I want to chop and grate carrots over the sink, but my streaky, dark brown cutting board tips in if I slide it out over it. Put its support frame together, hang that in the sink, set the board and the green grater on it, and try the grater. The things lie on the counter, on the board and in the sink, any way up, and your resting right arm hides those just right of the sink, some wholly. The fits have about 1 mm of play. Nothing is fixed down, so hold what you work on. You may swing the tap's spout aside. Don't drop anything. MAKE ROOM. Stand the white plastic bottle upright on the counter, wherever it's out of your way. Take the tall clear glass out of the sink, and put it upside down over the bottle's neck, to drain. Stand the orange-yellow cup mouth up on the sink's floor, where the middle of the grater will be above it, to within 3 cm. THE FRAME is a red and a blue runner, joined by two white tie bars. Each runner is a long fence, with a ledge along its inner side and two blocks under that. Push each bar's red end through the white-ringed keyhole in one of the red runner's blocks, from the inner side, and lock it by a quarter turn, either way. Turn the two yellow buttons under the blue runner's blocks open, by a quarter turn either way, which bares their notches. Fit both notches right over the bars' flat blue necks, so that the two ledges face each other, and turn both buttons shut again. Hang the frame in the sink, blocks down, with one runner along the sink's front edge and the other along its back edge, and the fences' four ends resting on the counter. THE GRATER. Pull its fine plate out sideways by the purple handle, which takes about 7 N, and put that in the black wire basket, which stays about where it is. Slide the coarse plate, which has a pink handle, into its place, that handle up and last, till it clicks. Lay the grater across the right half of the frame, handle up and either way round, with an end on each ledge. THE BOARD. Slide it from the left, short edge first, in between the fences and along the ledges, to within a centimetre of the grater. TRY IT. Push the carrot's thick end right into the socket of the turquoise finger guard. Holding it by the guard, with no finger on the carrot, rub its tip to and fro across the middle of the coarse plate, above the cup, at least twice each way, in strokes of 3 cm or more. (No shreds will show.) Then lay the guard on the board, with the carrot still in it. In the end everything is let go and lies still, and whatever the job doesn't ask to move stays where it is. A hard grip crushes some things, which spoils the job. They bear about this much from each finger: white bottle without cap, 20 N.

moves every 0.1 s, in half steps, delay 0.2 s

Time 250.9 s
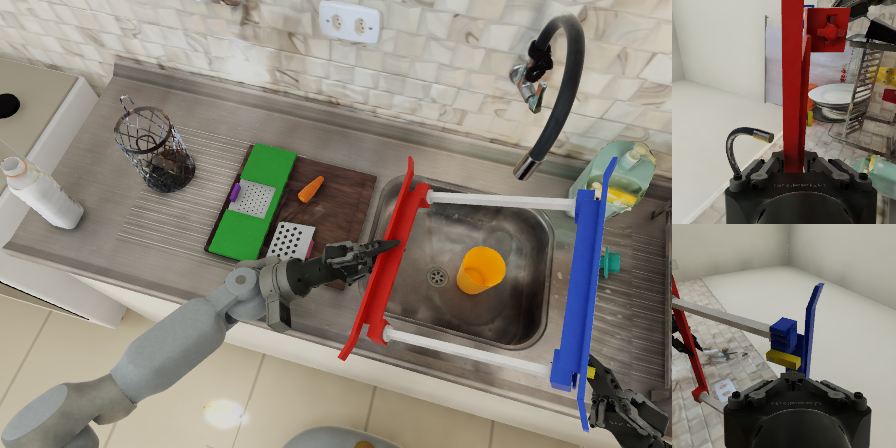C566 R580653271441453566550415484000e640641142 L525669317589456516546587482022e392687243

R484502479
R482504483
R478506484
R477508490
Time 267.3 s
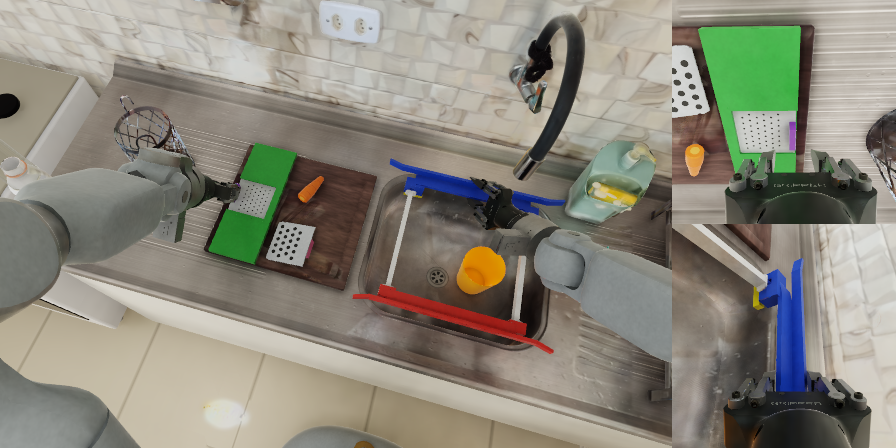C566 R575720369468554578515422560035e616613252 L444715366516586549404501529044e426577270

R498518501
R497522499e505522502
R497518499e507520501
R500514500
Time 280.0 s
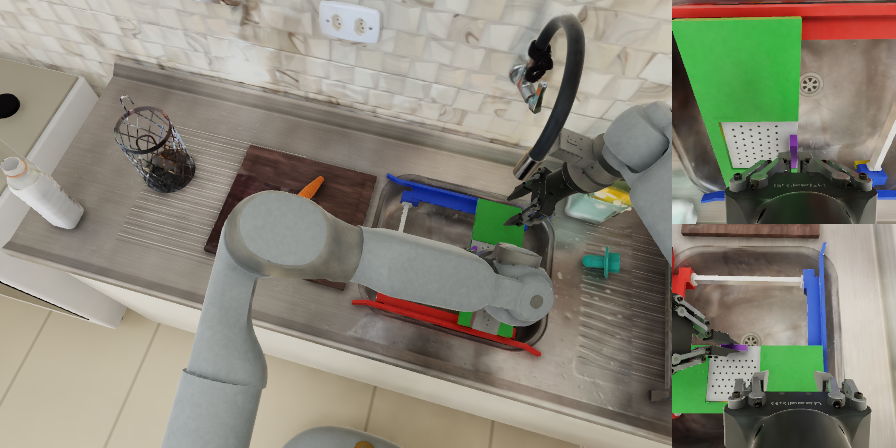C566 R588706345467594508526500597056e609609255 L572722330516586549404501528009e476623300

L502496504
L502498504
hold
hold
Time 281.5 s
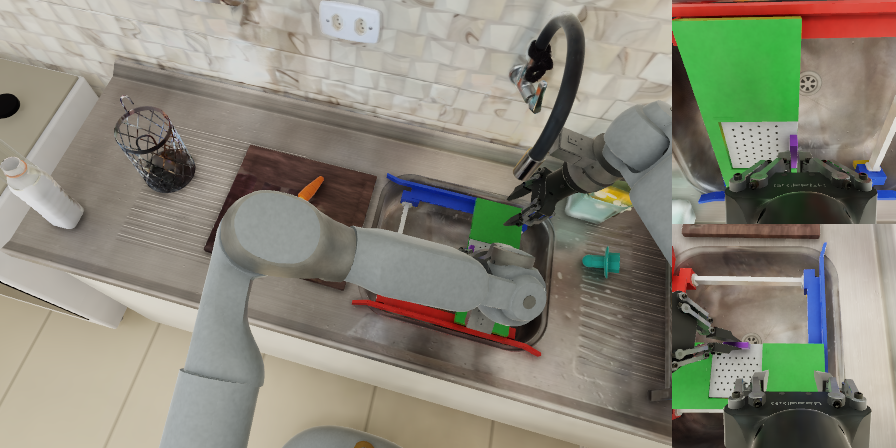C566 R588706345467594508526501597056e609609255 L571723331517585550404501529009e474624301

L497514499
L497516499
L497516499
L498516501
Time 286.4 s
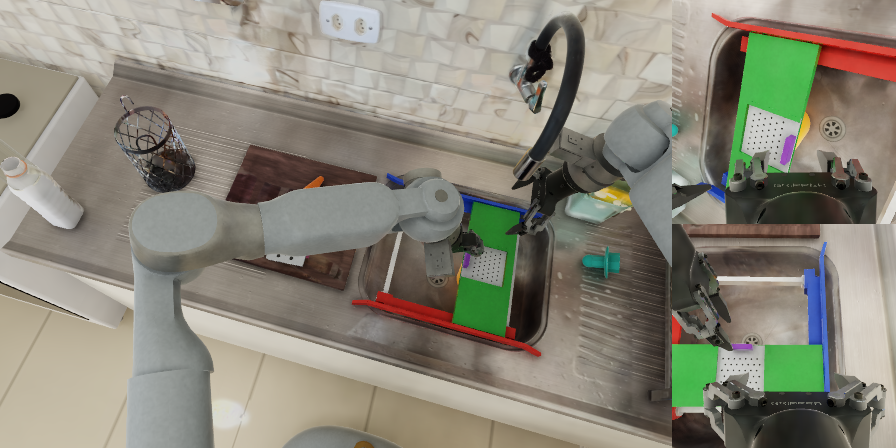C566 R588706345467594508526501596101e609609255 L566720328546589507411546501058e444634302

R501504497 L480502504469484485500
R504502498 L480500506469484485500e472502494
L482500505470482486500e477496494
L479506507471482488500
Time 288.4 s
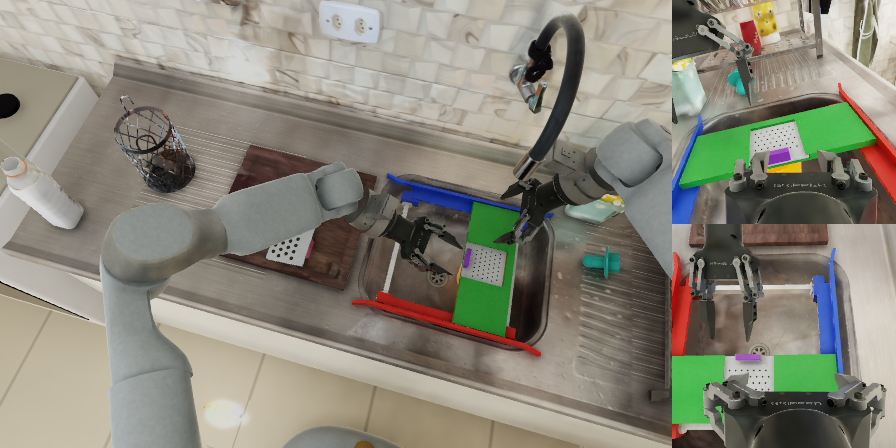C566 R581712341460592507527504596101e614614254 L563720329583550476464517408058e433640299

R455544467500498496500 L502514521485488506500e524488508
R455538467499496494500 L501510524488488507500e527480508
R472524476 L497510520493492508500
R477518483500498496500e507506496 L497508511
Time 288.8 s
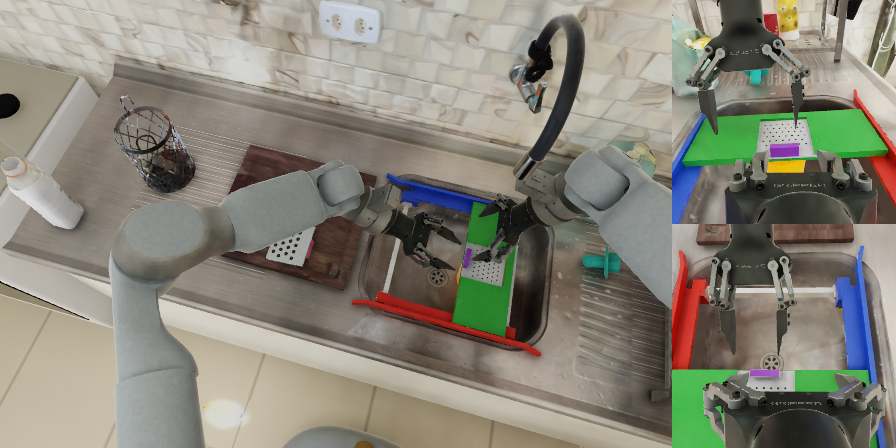C566 R573721335460592506526505596101e616615253 L564722332584550478472504404058e436640300

R481516485502500495500e507506496 L497506504
R476516485503500496500 L495504503
R481514485 L496504502e513482502
R485508490501500497500 L496504502e515478503
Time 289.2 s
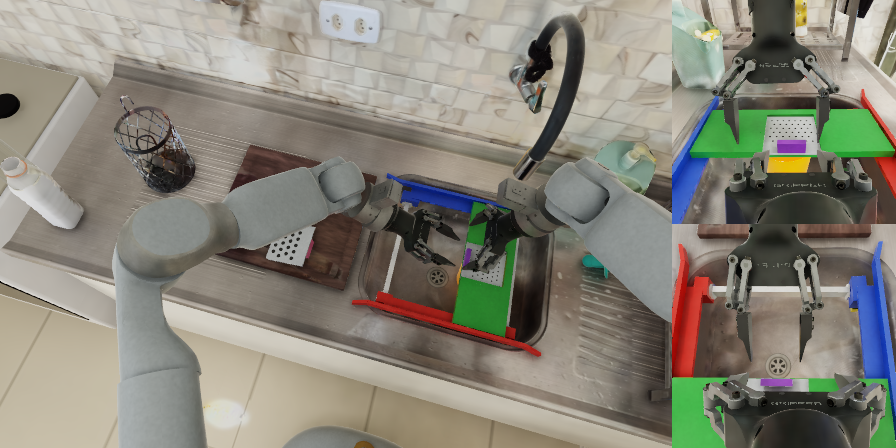C566 R569724333463593507526503597101e616616253 L564722334583551479475501403058e438638300

R489506492 L495504503
R487504493501500497500 L496502502
R488506495
R488504495501498497500
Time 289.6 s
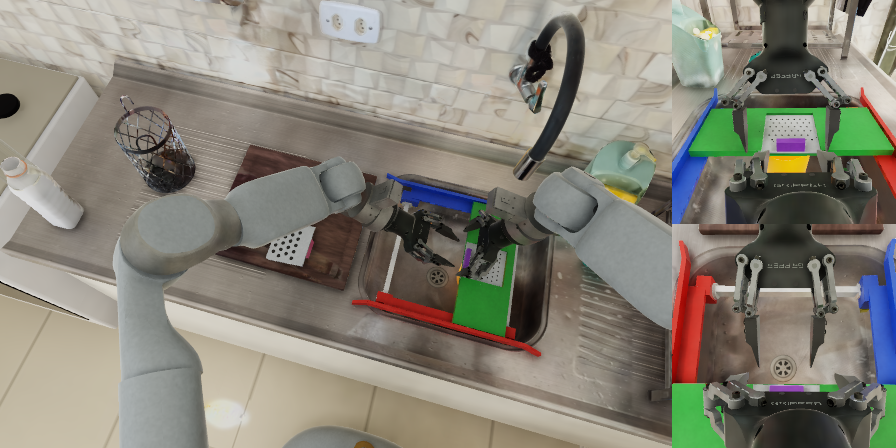C566 R567727330465594507526502596101e617616253 L563723334583552478474501403058e439636301

R491504496 Le515480503
R494502497 Le515482503
hold
hold
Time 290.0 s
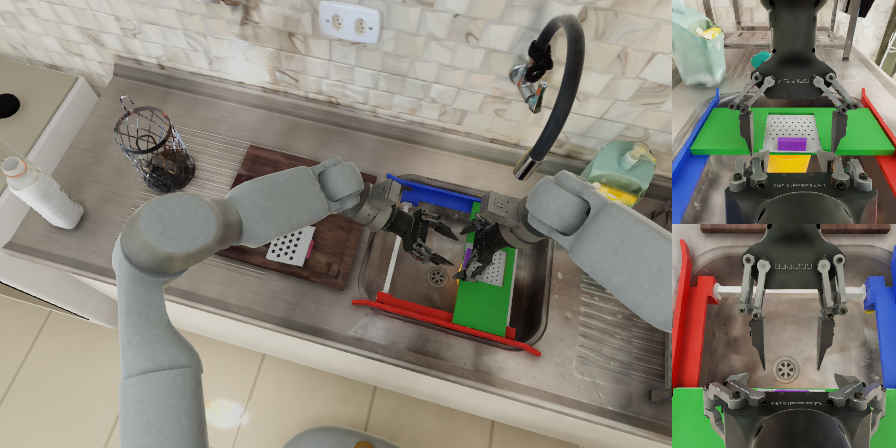C566 R565728329467594507526502597101e616616253 L563723334583552479475501403058e440635301

hold
hold
hold
hold
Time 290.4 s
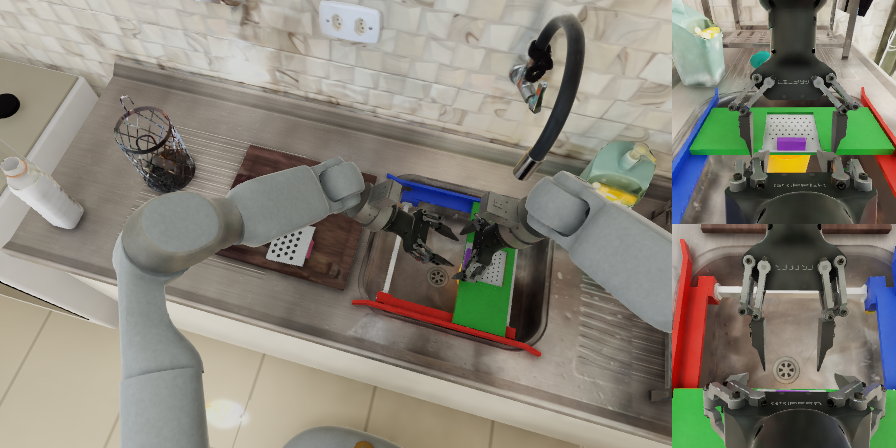C566 R565728329467594507526502597101e616616253 L563723334583552479475501403058e440634301

hold
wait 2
R503506501 L514506497
R506512499 L527512495
R506514499 L528514494
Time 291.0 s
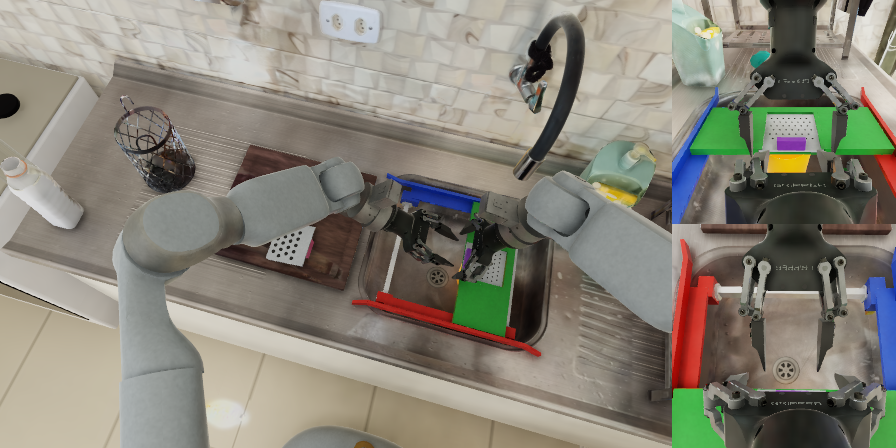C566 R565728329467594507526502597101e616616253 L564723334583552479475501403058e441634301

R505510497 L515508499
R506508499 L512506501
R506508499 L513508500e522494502
R504508500 L514508497e524492503
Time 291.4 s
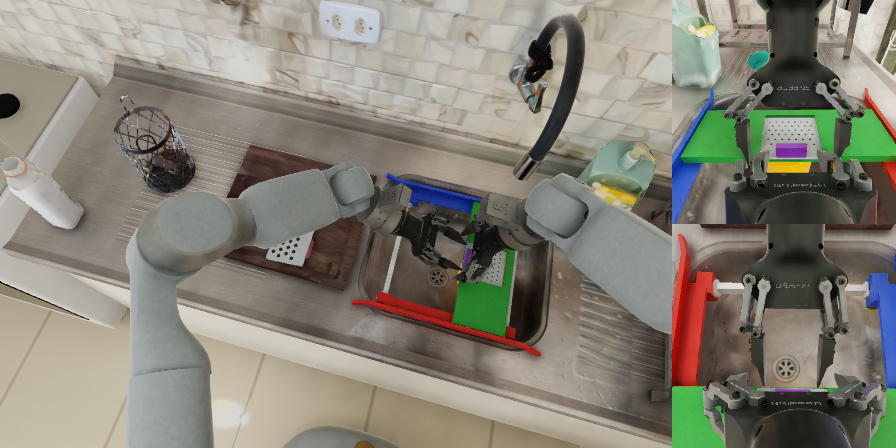C566 R565730329467594507526502597101e616616253 L568725333583552478474501403058e444635302

R504508500 L509508500
R504508500 L506508503
R504508500e496496502 L509508500
R504506500500502500500e496494502 L508510498
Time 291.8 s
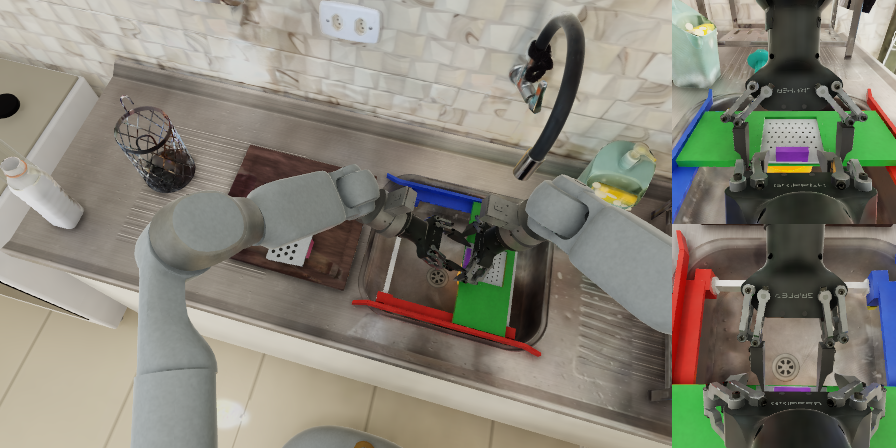C566 R566731329467594507526502597101e616617253 L571726332583552479474501403058e448634302

R505504502 L506506499
Le514492501
Le512490501
hold
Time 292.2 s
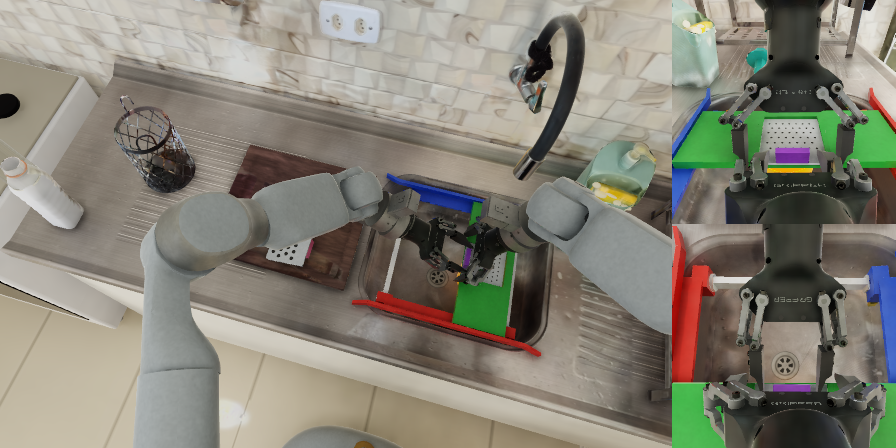C566 R567732329467594508526501596101e616616253 L572727332583552479475501403058e449635302

L497500504
hold
L499500503502500499460
L499500503502500499460
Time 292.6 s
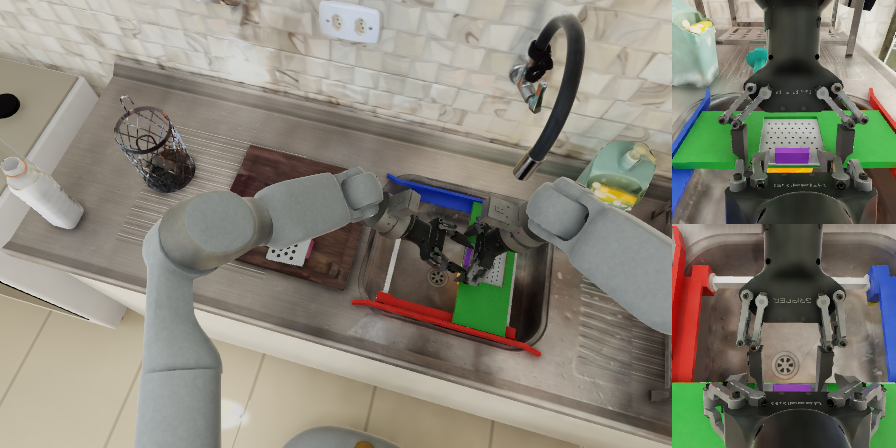C566 R567732329467594508526501596101e616616253 L572728332583552478474501403058e451634303

L498500501500500500460
L498500501500500500461
L498500501500500500461
L500500500500500500461
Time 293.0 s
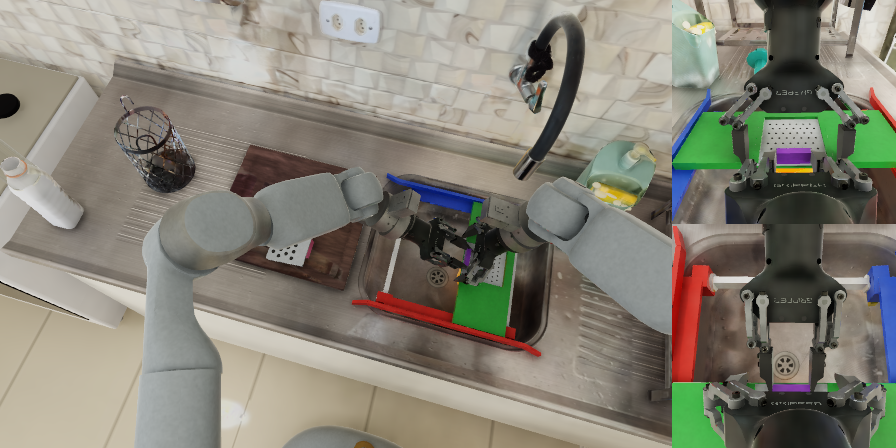C566 R567732329467594507526502596101e616616253 L572727332583552479474501403040e451634303

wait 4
L488500504
L477500508
L451500514
L433500519
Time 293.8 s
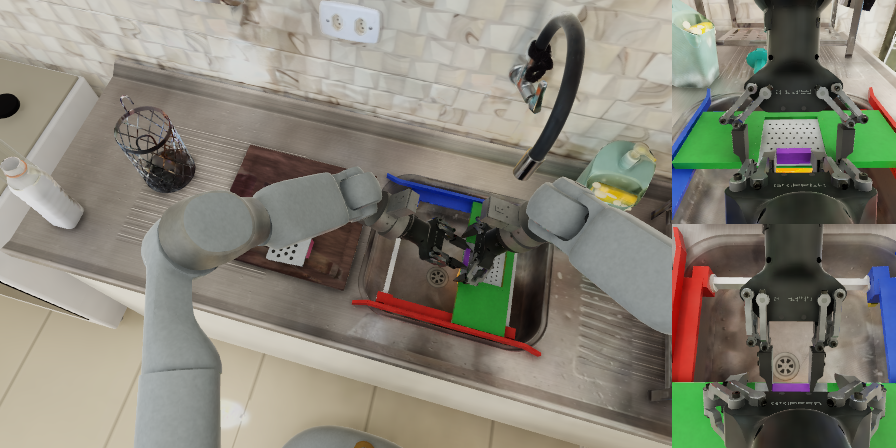C566 R567732329467594508526502596101e616616253 L571727332583551479474501403040e450633302

L432500520
L455500513
L463500511
L465500507
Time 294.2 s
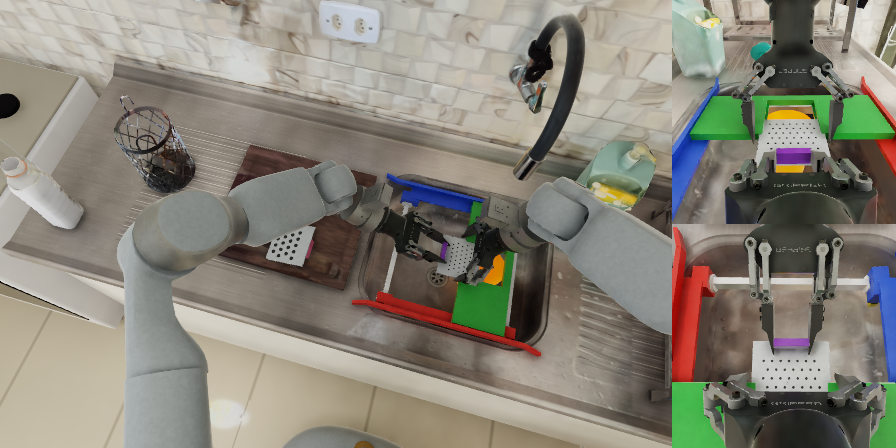C566 R567732329467594508526501596101e616616253 L560727335583552479474501403040e443633302

L464500510
L472500508e497490499
L479500507e500490500
L482500505
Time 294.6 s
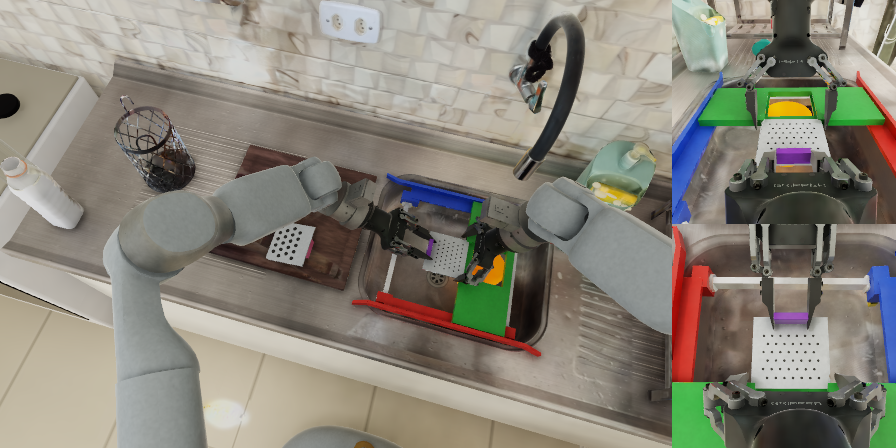C566 R567732329467594508526501596101e616616253 L552727338583551479475501403040e439633301

L490498503
L488498504
L488498504
L488500502
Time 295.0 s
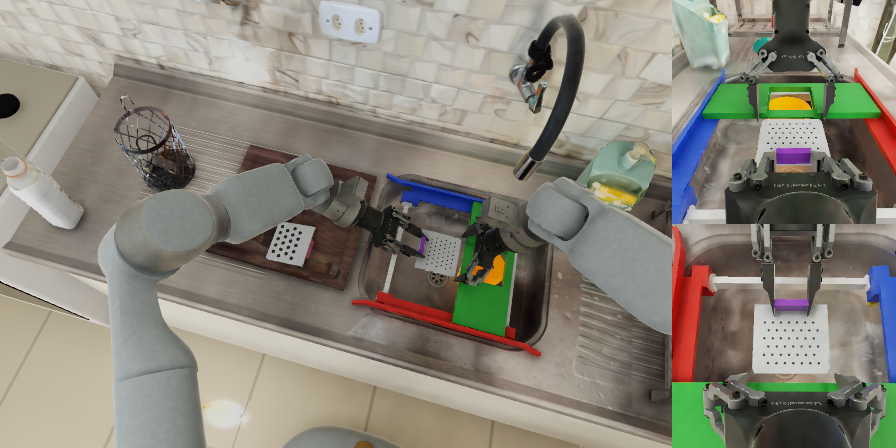C566 R567732329467594508526501596101e616616253 L548728339583552479475501403040e438631300

L488500504
L494500501
hold
hold
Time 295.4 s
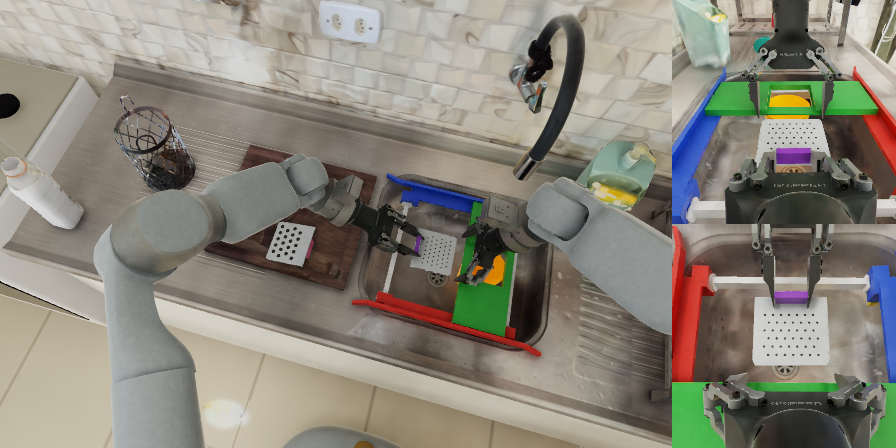C566 R567732329467594508526501596101e616616253 L546728339583552479475501403040e437631300

hold
L496474500
L489446501502500504490
L471436509506500511490
L457444509508500516490
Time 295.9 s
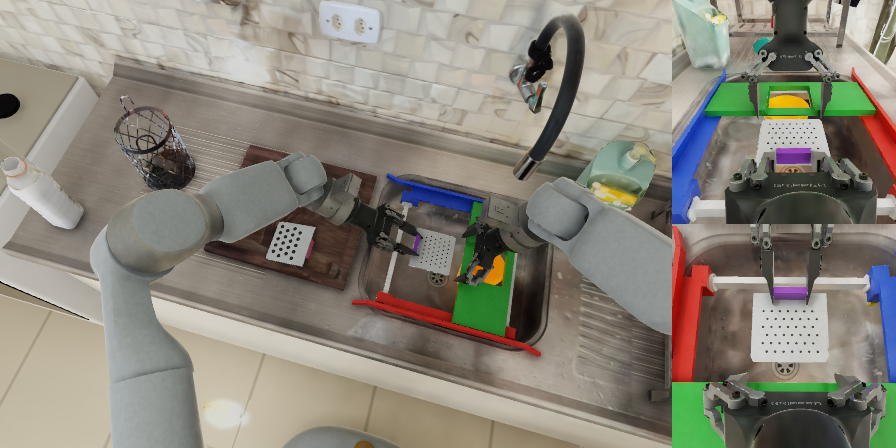C566 R567732329467594508526501596101e616616253 L545725340583552479475501403040e436629299

L446454508509500518490
L468470503506500511490
R497494499 L467472506505500513490
R495490498 L451472506508500519490
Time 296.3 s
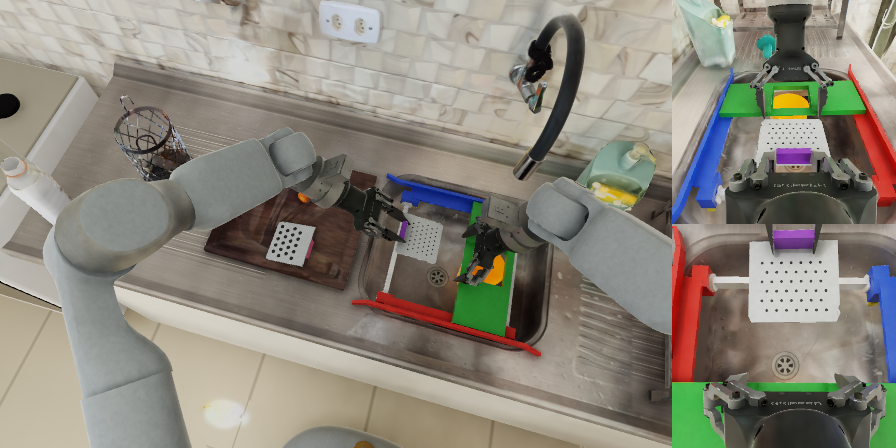C566 R567732329467594508526502596101e616616253 L537715342577561482475504403040e430618296

R490486498 L444454518510498519490
R488488499 L463470508507500512490
R488486499502500504500 L463474506507500512490e480478483
R487484500 L448472509508500519490e477474478
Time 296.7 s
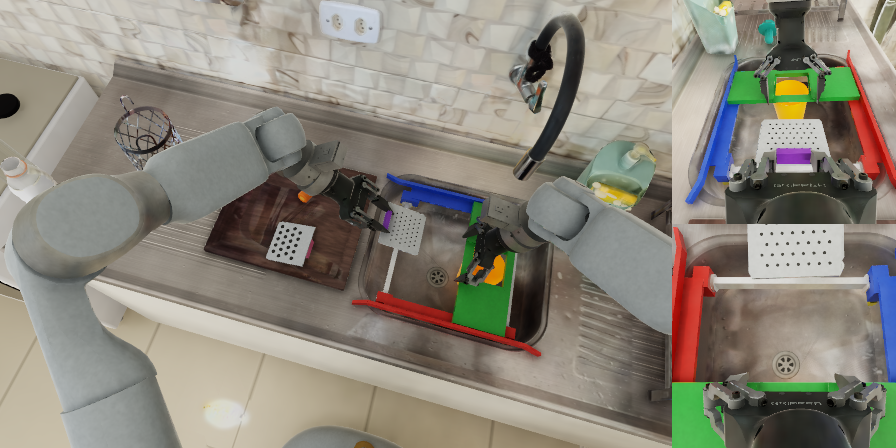C566 R567731328468594507527502596101e616616253 L527708345569571487475507403040e426608291

R488482502 L447454519509498518490
R488484502 L470468511506500511490
R477484499501498506500 L460476510505500513490
R466482495501500511500 L446474513506500520490
